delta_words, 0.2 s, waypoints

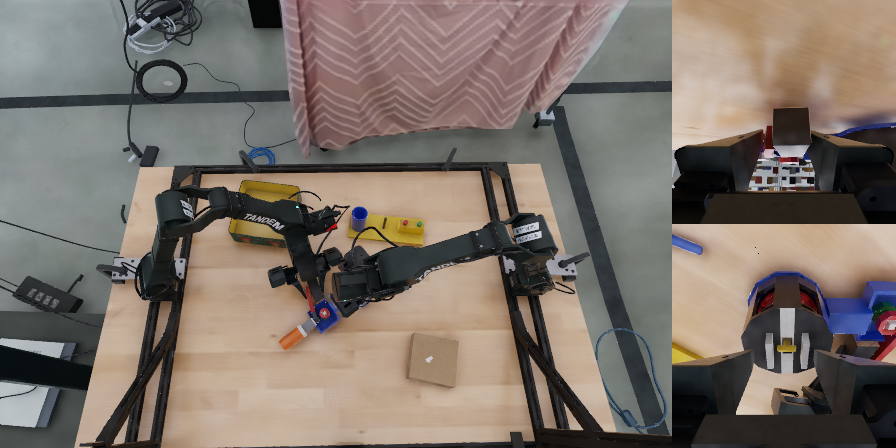R 60 927 287, -22 94 28, -79 0 -61, 49. L -58 991 286, 25 69 -67, 93 1 36, 40. Camera 1019, 0 90 43, 100 0 0

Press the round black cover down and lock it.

R left 2 up 56 near 1 tipaway 1 ccw 3 tipleft 2 close 4 L left 1 up 29 near 3 ccw 11 tipright 1 close 40
